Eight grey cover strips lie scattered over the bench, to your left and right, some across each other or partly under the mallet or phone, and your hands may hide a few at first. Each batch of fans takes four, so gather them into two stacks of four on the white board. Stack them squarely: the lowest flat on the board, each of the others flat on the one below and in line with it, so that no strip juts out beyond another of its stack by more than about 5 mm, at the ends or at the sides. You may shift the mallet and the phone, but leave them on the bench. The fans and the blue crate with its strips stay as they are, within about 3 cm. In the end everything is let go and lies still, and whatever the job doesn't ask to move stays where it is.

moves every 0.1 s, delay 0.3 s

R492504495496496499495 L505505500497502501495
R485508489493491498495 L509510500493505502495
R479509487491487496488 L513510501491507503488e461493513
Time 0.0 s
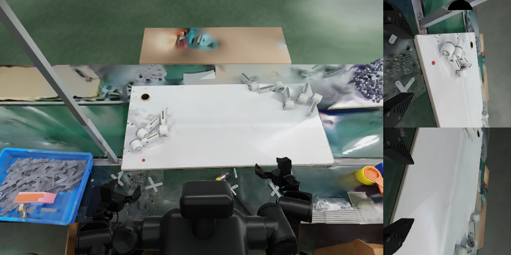C559 R591779373477560577596500529108e590765249 L422780345521557580597501474108e427739213

R478512484488485495490 L512510502490508504490e457493519
R477511484488484494485 L511511500490508506485
R478510486489484493489 L511509502491508506489
R478511486490484492485 L512509502490509505486
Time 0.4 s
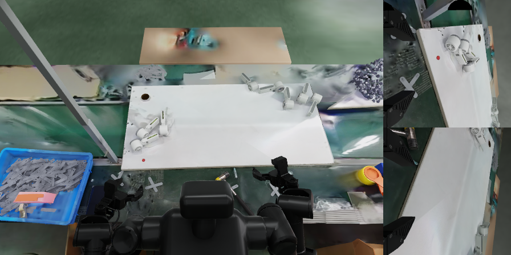C559 R583784368468571563590501544099e600761252 L427786345526568569594500466098e417739218

R480510487490484492489 L511509502490508505490
R480510487490483492486 L509508503491508506486
R482509488491483492490 L509507503492509506490e466496542
R484510488492484491486 L508507502492509506486e467491543
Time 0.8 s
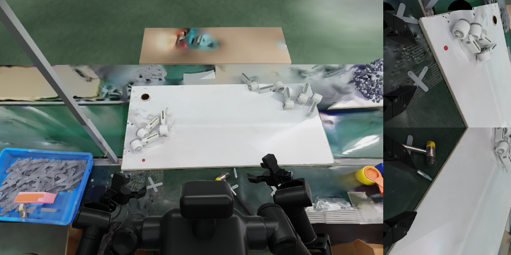C559 R575788361465583544578500563082e615754262 L431791345527579554589500455082e402739230

R485510489493484491490 L505509501491509506490
R487510490493483491485e525468541 L504508502491509506486
R489509491493483490489e521467545 L504507503492509507490
R492506495496483490485 L504506503493509507486e478478547
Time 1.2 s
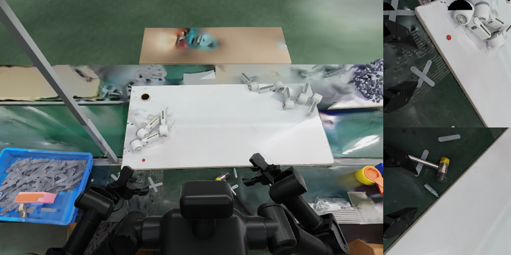C559 R568793356466591526560500580068e626745276 L435794345527588539583500444067e389738248

R492506495496483491490 L504506502493510507490e478468546
R492506494496482491486 L499506503493509508486
R493506496498482491490 L501506502493510507490
R495505497499482492486 L500505502494510507486e487431547
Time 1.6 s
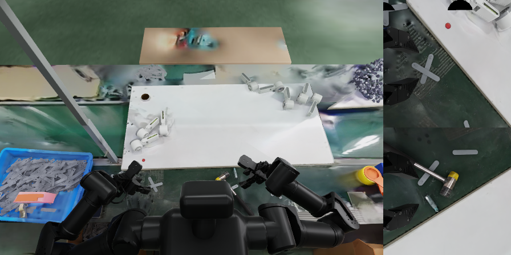C559 R563796352474596511539500592052e632733292 L437797345522594525574501433052e380729267

R496505496498481492490 L499505501494510507490e496390556
R498504498499481492487 L495507499494511509487
R498504499500481493491 L493508496494511510491
R499505498500481493494 L500507497495512507494
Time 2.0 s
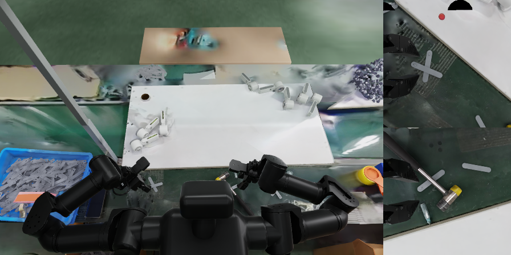C559 R560799349484599502513500599038e633724304 L440798346518597514563500422037e377708286

R500505497500481494500 L501505500496512506500
R498505497501481495500 L501504500497512506500
R499504498501481495500 L501504501498513505500
R499504497501481495500 L501504500498513505500
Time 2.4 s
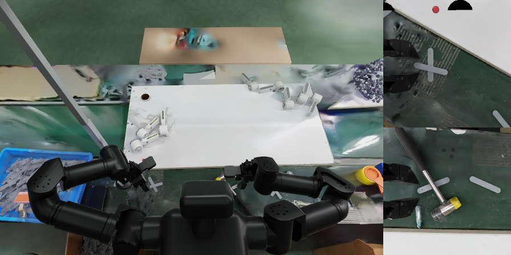C559 R558800349492600499485500599029e632719310 L438801345508600504549500413029e382684304

R499505498501481496500 L501504500498513505500
R500504498500489498500 L501502501499508502500
R502501500
hold
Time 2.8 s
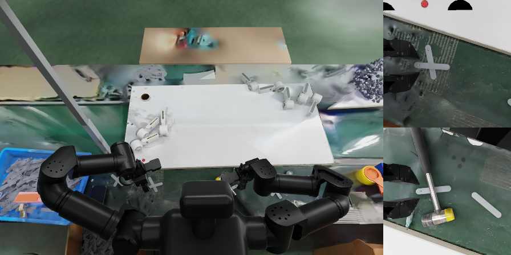C559 R557802348499600500457499590029e632717312 L438802345500600500531500405028e388679312

hold
hold
R500507501 L499507501
R499513501 L498512501
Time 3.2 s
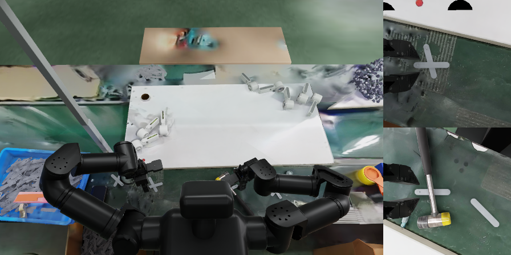C559 R558802348499600500455500589029e632717312 L439802345500600500529500404028e390678314

R498513499 L497512499
R498511498 L498510499
R499509499 L499509500
R499508498 L500508500
R499507499 L500506500
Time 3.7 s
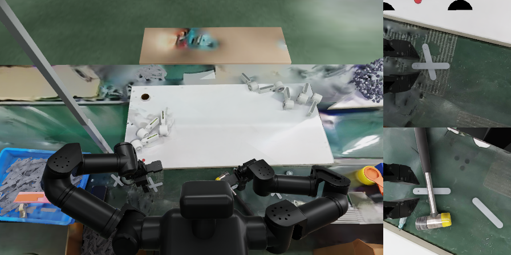C559 R557806348500600500456499590029e631719313 L438806345501600500529500404028e390680316

R499505499 L500503500
R499505499 L500504501500499501500
R499505499 L500505501
R499504499 L500504500
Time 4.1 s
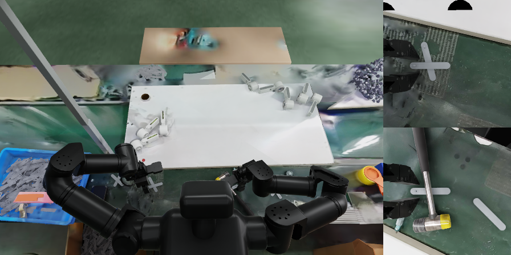C559 R558809348500600500456500590029e631720313 L438809345501600500529500404028e390682317

R499504499 L500503500
R499504499 L501502501
R499503499 L500502501
R499502499
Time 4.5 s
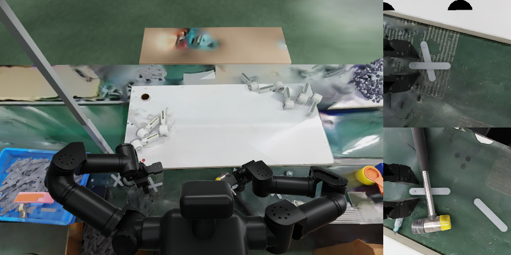C559 R557810348500600500456500590029e630720313 L438810344500600500530500405028e391683318

R499502499
R499502499
R499502499
R499502499
R499502499
R500502499
R500502499
R500502499
R500502498
R500502498
R500502499
R500501499499500500494 L500501500500500500495
R500500498500500500494 L500500500500500500495
R500500499500500500478 L500500500500500500478
R500501498500500500480 L499501500500500500480
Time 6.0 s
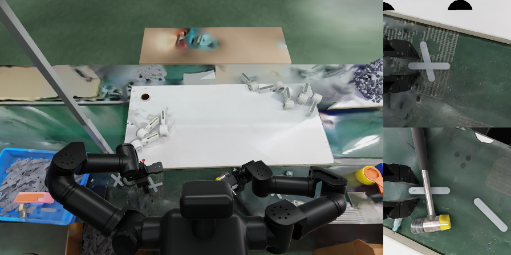C559 R557810348500600500455500589028e630720313 L438810345500600500530500405028e391683318

R500501499499500500487 L499501500500500500487
R500501499499500500492 L499501500500500500492
R504500501500500500492 L499494500500500500492
R509499503500500500492 L499486500500500500492
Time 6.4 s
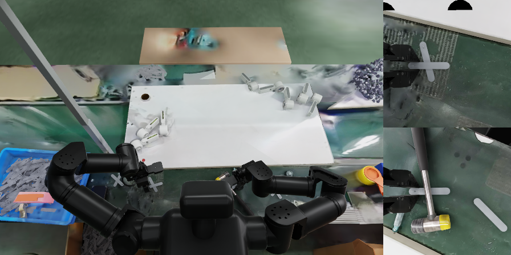C559 R557810348500600501455499589015e631720313 L438810345500600500530500405015e391682318

R519499508 L501474500
R526499513 L501466500
R522499511 L501474501
R523499511 L500489501
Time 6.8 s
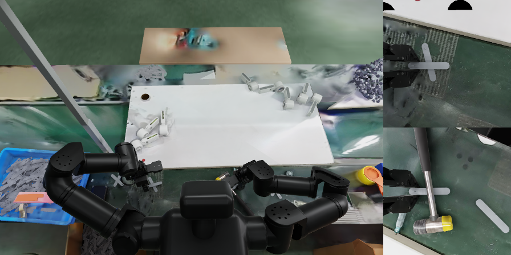C559 R560810349499600500455500589015e632718310 L438805345500600499530499405015e390680316

R526499513 L500498498
R521499511
R514491508
R510486505
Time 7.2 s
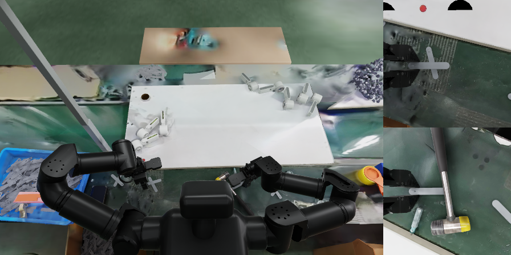C559 R570810354499600500455500589015e635714306 L438798345500600500530500405015e389676312

R511487507
R506488504
R502488502
R500489501
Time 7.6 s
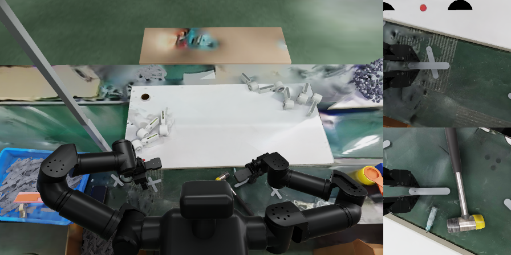C559 R575806357500600500455500589015e637711302 L438798345500600500530500405015e389676312

R500491500
R500492500
R499493500
R499494500
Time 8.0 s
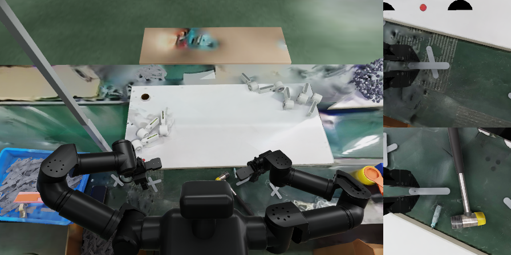C559 R576802357500600500456500590015e638709301 L438798345500600500530500405015e389676312

R500494500
R500494500
R499496500
R499498500
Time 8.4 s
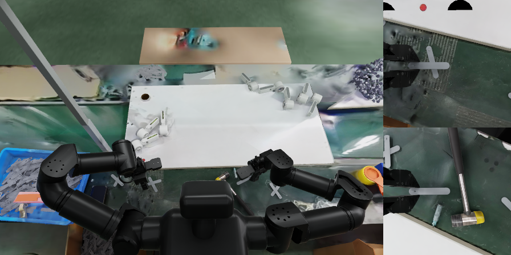C559 R576799357500600500456500590015e638709301 L438798345500600500530500405015e389676312

hold
hold
hold
R504499508500505500490 L501500510
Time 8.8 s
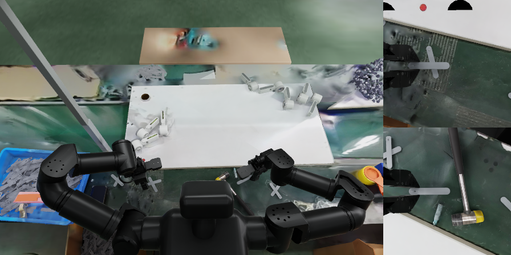C559 R576798357500600500455500590015e638708301 L438798345500600500530500405015e390676313

R508499516500511500490 L502500519500501500490
R511500525500517500490 L502500527501502500490
R511500528500519500490 L502501529501503500490
R511499529501519500490 L502501531
R511499528501519500490 L503500531500502500490
R511500528500519500490 L503500531
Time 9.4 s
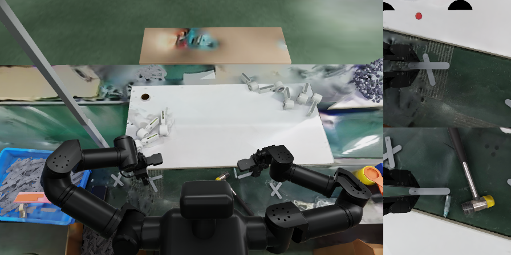C559 R580798365500600499476501597015e636710304 L439798354500600500527500404015e393675317

R511500529500519500490 L502501530500502500490
R511501529501520500490 L502501530500503500490
R511501527501520500490 L503500531
R508506520500519500490 L503501530501502501490
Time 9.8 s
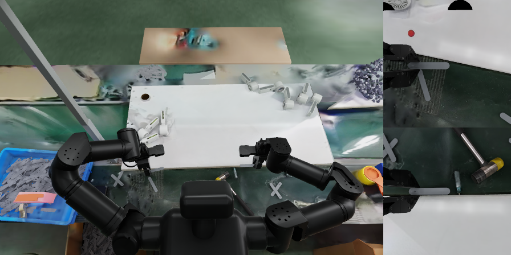C559 R585798377500600499504501600015e633713311 L440798366501600500524499403015e398675324

R505510515500519500490 L502503529
R501511507499515501490 L502507522500502500490e507512511
R499509503500511501490 L501510517500503500490e504513509
R500507501500506500490 L501510507
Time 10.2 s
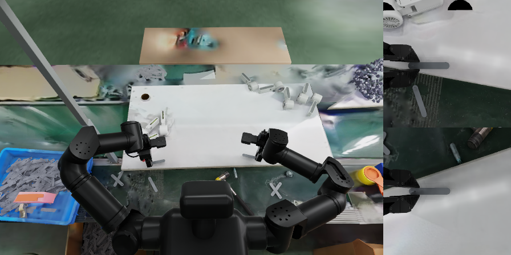C559 R589800386501600501533499595015e629717317 L441799377500600500521500402015e403677329

R498506499 L501508503
R499503499500501500514 L500506502
R500501500500500500514 L500505502
R494492497500499500511 L500502501500501500514
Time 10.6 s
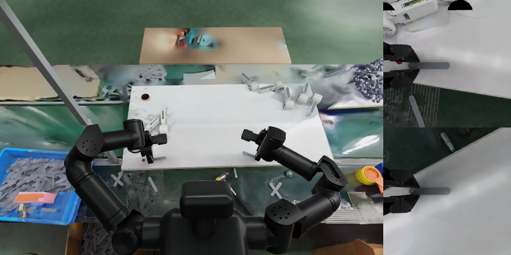C559 R589802386500600500542500591015e627720319 L441802381500600500519500402015e405680332

R489484494500499500505 L500500501500501500514
R480486490 L496492498500503500511
R473494486 L491483496500506500505
R466499483 L482487490500508500500
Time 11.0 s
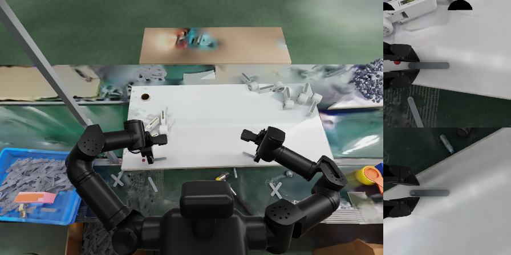C559 R587800385500600500541500591027e626720320 L441803381500600500518500402023e405680332

R466501481499498500500 L474494486500509500500
R467501482499497500500 L471499482499509500500
R468496485 L471500482500509500500
R465494483e486471526 L472500482500509500500
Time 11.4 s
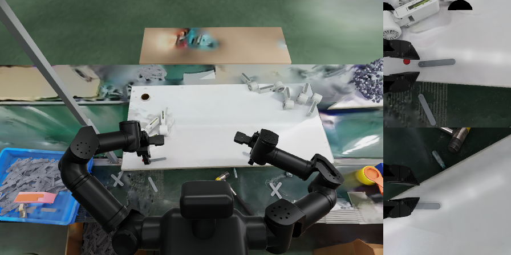C559 R576799378499600499540501591027e624719323 L434798378500600500506500400028e400677326

R461494480501499499500e483479524 L472500482499509500500
R459494479e481488523 L473500484499510500500
R460495480501498500500e480495521 L473501484499510500500e482504477
R463497482 L474501484500509500500e483505477
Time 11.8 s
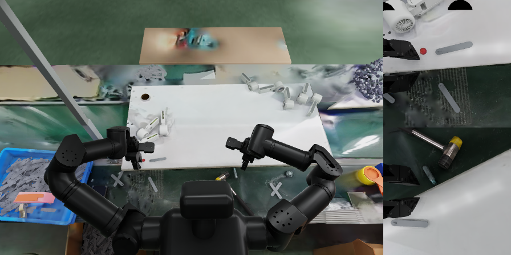C559 R565799372500600500539500592027e620713330 L423798371500600500492500400028e392676317

R468500483 L476500485500509499500
R470501484 L477500486499509500500
R470501483499498500500e482485516 L476502488500509501500
R470501484e481482516 L477503489500509500500
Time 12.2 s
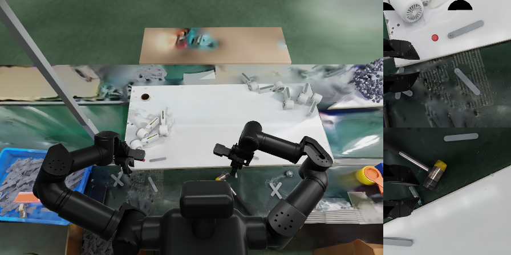C559 R550798363500600501538499592027e612710337 L413798365501600500476500403028e387677309

R472500484 L479504489500509500500
R472501483500498499500 L480504491500509501500
R471501482 L483504491499509500500
R470501482500498499500 L485504493500509500500
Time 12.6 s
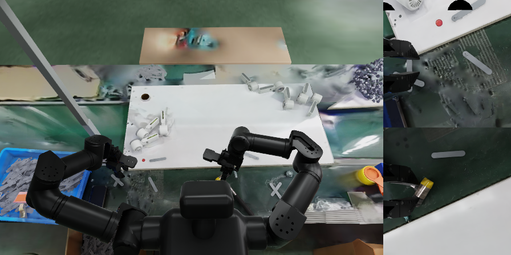C559 R538798356499600500537500593027e605706343 L405799360500600500463500407028e384678303

R470502481 L486504494500509500500
R482502488 L492502496500505500500
R485504490500498500500 L493501498500504501500
R482505490 L494501498500506501500
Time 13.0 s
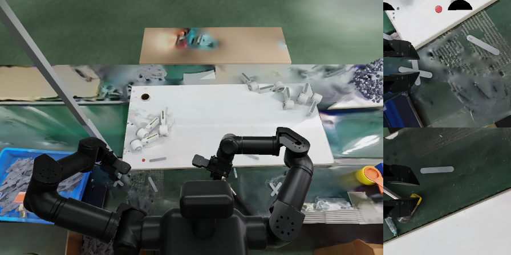C559 R526798349500600500536500593027e596705348 L400801357501600500449500414028e383678301

R481505487 L494502498500506500500e497505498
R490504492 L495502498e497505497
R492504495 L496501499500502500500
R492505495 L496500499500503501500
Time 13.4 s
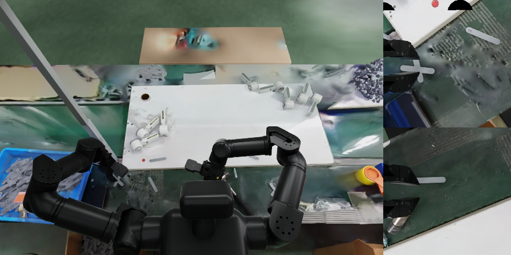C559 R520799346500600500535500594027e590706350 L398801356500600500444500417028e383678301

R491505494500499500500 L496500499500503501500
R493504495 L496500499
R494503496 L496501499499502500500
R495503496 L497501499
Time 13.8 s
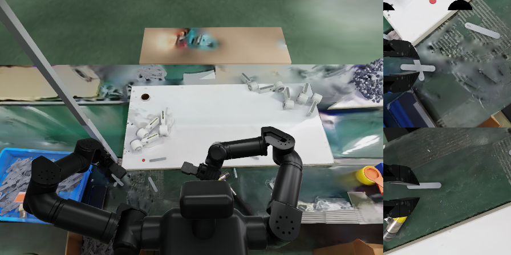C559 R516801343500600500534500594027e587707351 L397802355500600500440500420028e382679301

R495503496 L497500500500501501500
R495503496 L497500500500502501500
R496503497 L498500499
R497502498 L498501500
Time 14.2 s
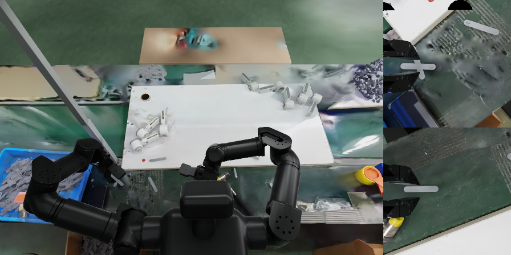C559 R514801342499600500534500594027e584708351 L396802355500600500439500421028e382679301

R499501499 L498500500
L498500500
hold
hold
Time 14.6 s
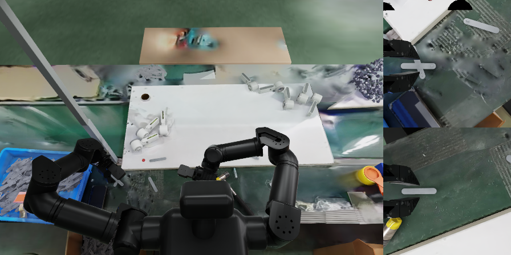C559 R513802341499600500534500594027e583709351 L396802355500600500438500422028e382680301

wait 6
R500510500500499500500 L500509500
R499519500 L501519500
R500519498 L502519499
R501514498 L501514499
R501509500 L501508501
R500506500 L501505501
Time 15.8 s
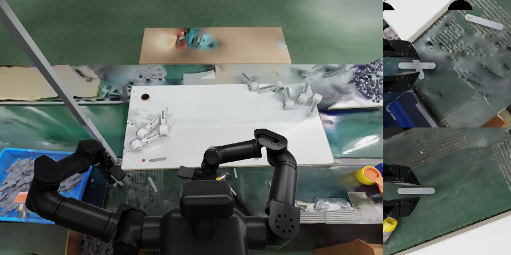C559 R512807341500600501533500594027e582711351 L396807354500600499437499422028e382682303

R500503500500499500479 L501503502501500499478
R500501500500499500479 L500501501501500499478
R501501501500500500484 L500501500500499500484
R501501501500500499492 L501501499500499500492
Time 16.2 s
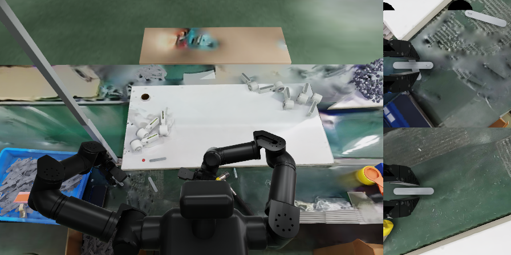C559 R512810341500600500533500594022e582714351 L396810355500600500437500422023e382684304

R501494502500500499492 L501493499500500500492
R501486502501500500492 L501486499500500499492
R503476503 L504477501500497499490
R504471504 L505472502500494500490
